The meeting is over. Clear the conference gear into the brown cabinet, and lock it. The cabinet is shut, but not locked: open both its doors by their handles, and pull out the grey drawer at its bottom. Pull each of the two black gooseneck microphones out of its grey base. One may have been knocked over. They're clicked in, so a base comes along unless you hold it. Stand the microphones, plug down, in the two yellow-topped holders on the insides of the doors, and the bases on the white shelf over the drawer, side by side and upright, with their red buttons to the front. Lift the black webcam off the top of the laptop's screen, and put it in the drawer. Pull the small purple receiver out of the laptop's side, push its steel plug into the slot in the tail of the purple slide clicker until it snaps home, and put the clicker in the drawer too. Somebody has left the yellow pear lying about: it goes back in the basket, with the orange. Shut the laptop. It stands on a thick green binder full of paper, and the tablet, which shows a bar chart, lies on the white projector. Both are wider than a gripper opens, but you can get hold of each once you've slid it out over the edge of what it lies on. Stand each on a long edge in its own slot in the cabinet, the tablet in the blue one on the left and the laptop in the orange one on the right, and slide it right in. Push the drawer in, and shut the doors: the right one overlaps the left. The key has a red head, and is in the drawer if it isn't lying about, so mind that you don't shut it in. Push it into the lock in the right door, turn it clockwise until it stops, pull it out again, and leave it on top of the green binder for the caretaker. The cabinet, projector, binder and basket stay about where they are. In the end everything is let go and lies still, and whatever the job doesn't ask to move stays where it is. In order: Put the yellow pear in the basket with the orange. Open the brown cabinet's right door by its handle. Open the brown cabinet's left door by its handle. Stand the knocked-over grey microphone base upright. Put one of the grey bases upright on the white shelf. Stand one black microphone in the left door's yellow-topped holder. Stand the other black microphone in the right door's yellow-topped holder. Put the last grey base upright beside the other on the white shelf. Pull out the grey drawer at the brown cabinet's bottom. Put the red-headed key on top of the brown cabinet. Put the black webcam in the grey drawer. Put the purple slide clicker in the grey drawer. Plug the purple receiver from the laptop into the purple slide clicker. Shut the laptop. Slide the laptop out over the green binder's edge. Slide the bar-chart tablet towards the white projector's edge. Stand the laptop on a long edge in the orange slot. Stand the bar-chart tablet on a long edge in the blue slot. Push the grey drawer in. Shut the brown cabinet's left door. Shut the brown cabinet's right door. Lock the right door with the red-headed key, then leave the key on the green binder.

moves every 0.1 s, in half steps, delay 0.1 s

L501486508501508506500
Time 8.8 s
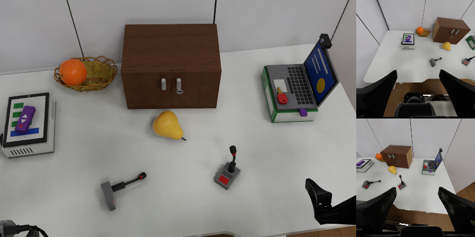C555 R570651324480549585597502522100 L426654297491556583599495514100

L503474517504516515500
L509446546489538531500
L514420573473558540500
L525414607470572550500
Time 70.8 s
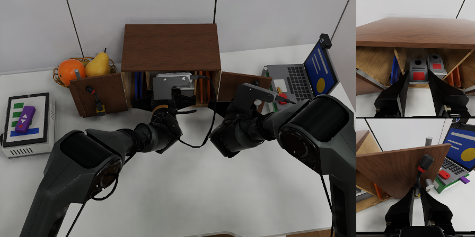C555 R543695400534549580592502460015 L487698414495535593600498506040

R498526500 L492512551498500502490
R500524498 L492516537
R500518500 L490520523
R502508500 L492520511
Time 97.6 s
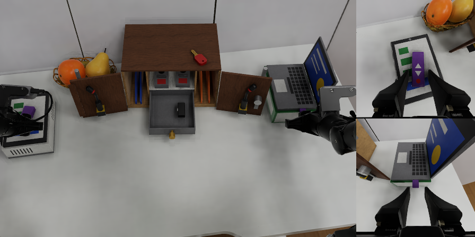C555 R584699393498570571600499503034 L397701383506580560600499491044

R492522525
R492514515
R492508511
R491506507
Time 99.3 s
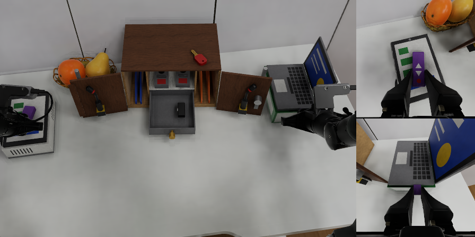C555 R582702396498570571600499504016 L397701383506580560600499490027

R500500500500500500486 L500500500500500500474
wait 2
R501500496 L500492500
R501500492 L500484500
R503502482 L512466500500506500490
R503502472 L524450500500512502490
R501502458 L563450498497532506490
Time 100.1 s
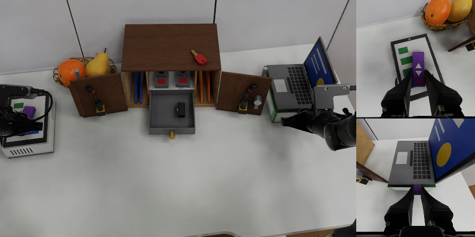C555 R582702395497570571600499504016 L398699382507580559599499489027

R500502447 L598458494496550510490
R473508439496486499490 L631472481494568511490
R445510436496474497490 L647482469492578513490
R402510442500456500490 L651490456492586515490
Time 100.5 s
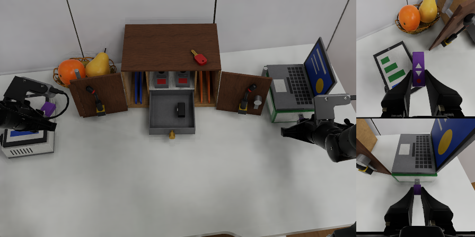C555 R580704387495571570600499508016 L413693381520582553593501463027

R369510444502442500490 L649496443492590515490
R346504461506432503490 L645508442492594515490
R338502474509428506490 L638516447492594515490
R333502481511426508490 L633526455492596515490
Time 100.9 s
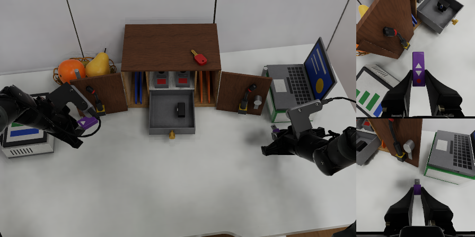C555 R557705380470570565590499543016 L440693372538587532558504419027

R330498487513426510490 L627536464492598513490
R330496476512428512490 L618540462492594511490
R332498463512428512490 L610542457492592511490
R337502443510428514490 L581532462494572509490
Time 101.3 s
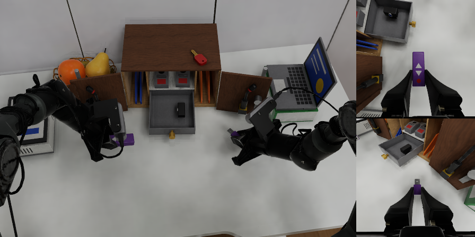C555 R532705379445564553569499573016 L457699367544589508515502401027

R341504430508428513490 L555524470495552507490
R353504419506432513490 L527512484497528504490
R364504413504436513490 L509506493500514502490
R388498431502452511490 L502502498500506502490
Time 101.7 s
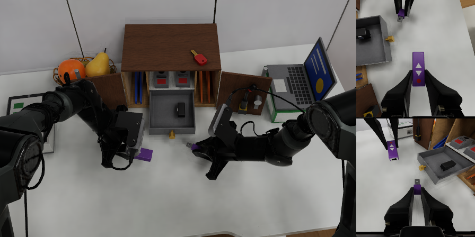C555 R507707369424557530535498593016 L466702363542591494488499401027

R405494450501466506490
R435492475499482504490
R457492489498492502490
R483500495
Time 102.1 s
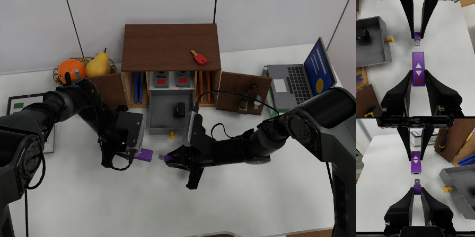C555 R490705362416553515517498599016 L466702363542591494486500401027

R494504497
R501506496
R503506496
R503506496
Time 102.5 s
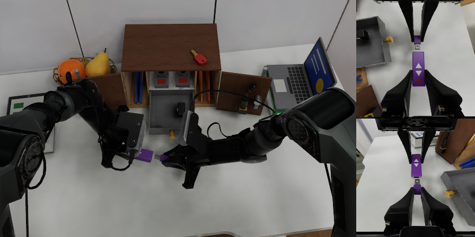C555 R489705362416553515517498599016 L466702363541591493486499401027

R502506498
R502506498
R500504498
hold
hold
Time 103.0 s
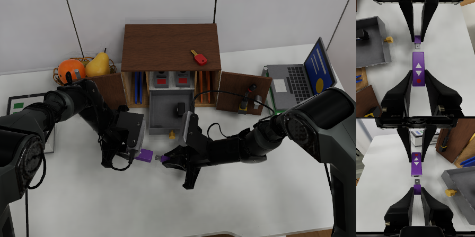C555 R490706362417554515517499599016 L466702363541591493486499401027

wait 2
R498498502
R494498501
R492500501
R490500500
R494500501
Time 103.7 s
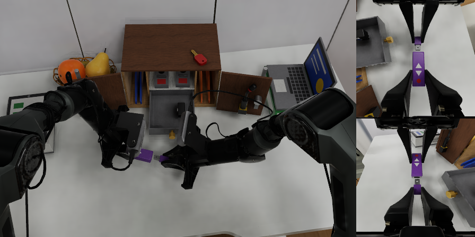C555 R489705362417554514516499599016 L466702363541591493486499401027

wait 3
R500500502
R497498504
R495498503
R495500503
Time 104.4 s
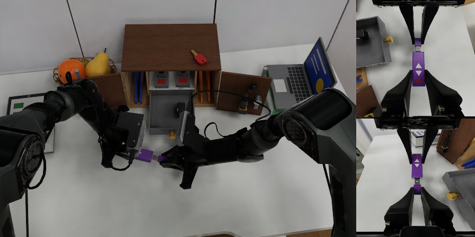C555 R488705362417554515516499599016 L466702363541591493486499401027

R496500501
R496500499
R490498500
R484496501
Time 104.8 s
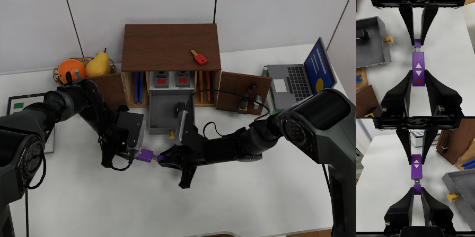C555 R487706362417554514516499599016 L466702363541591493486499401028

R477492502
R473490504
R475488504 L506498499
R475486504 L508496499
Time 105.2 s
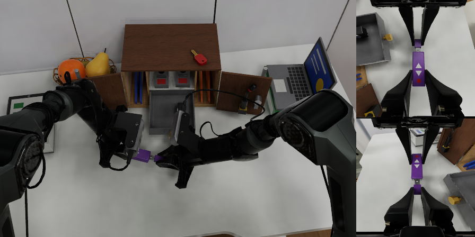C555 R485706363418556514517499599016 L464703363540592494486499401028

R479486503 L511496498
R482486501 L513496496
R486486500501500506490 L515496494
R490486500501500506490 L515496494
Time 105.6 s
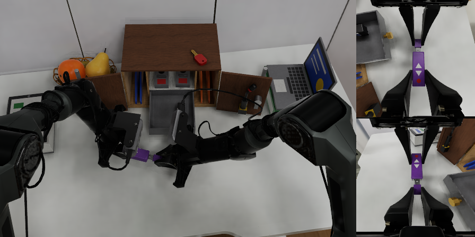C555 R485706363419557515517499598016 L464703364539592494486500401028

R492488499501500506490 L515496494
R496488499501500506490 L513496496
R496488499501500506490 L513496496
R496488499501500506490 L513496496
R494486501501500506490 L511494496
R494486501503500507490 L511494498
R494486501503500507490 L511494498
R494486501503500507490 L509494497
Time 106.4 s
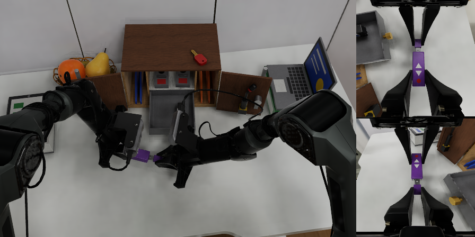C555 R485707363419557515517499598016 L464703364539592494485500401028

R493486503501500506490 L509494497
R494486501501500506490 L509494497
R498486502501500506490 L509494497
R502488500501500506490 L509494497
R514490500501500506490 L509494497
R523494498503500507490 L509496497
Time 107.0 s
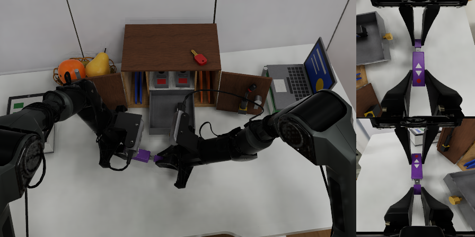C555 R486706363418556515518500598016 L465703363540591494485499401028

R523496498 L504496499
R521496497
R514498500 L494498501
R510498502 L491498505
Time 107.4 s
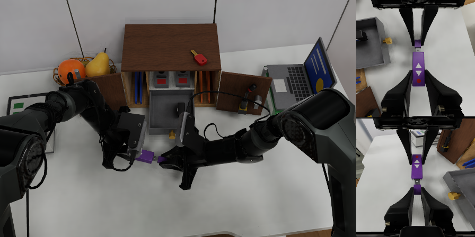C555 R488706361417554514516499599016 L467703362541591492485498401028

R510498502 L491500507
R508498503 L491500505
R508498503 L491500505
R508498503 L491500505
R506496503 L491500505
R504496503 L491504505
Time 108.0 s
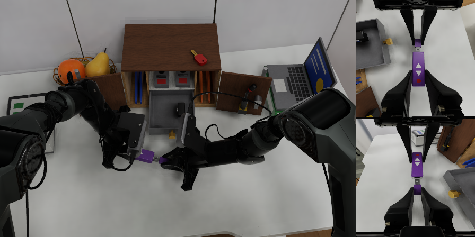C555 R489707361417554514516499599016 L467702363542591493485499401028

R502494502 L491506503
R500494502 L493504503
R498494502 L496504501
R498496502 L496504501
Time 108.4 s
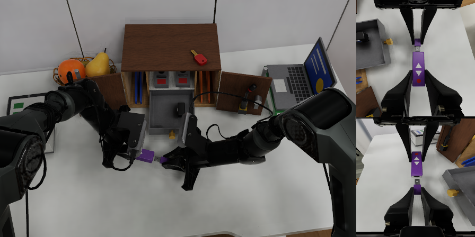C555 R489706362417554515517499599016 L467702363542591493485499401028

L496504501
L496504501
L498504502
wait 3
R496496499
R494492501
R494494501
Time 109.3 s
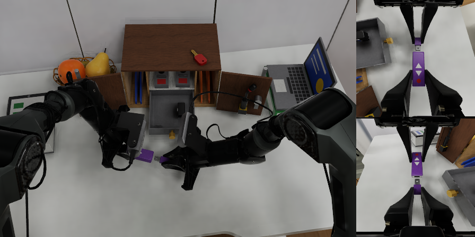C555 R489706362417554515517499599016 L467702363541591493485499401028

R496496499
hold
hold
hold
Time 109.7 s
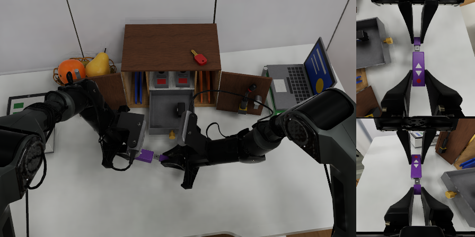C555 R489705362417553515517499598016 L467702363541591493485499401028

hold
R496506497
R497508495
R496508497
R496508497
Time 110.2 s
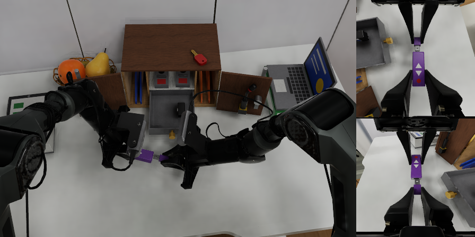C555 R488705362417553515517499598016 L467702363541591493485499401028

R498508498
R498508498
R500508498
R500508498
R500508498
R500508498
R500506498
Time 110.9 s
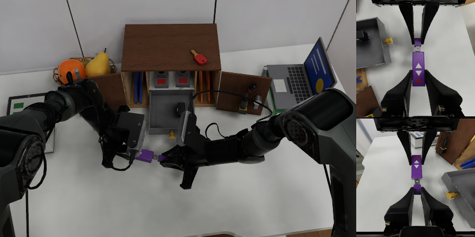C555 R488705362417553515518499598016 L467702363541591493485499401028

R500504500
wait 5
R498498502
hold
R498498502
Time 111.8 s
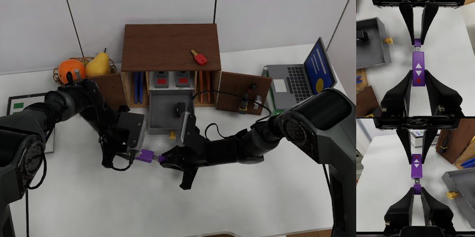C555 R488705362417553516518498598016 L467702363541591493485499401028

R496498499
R494498499
R488496498
R482494501
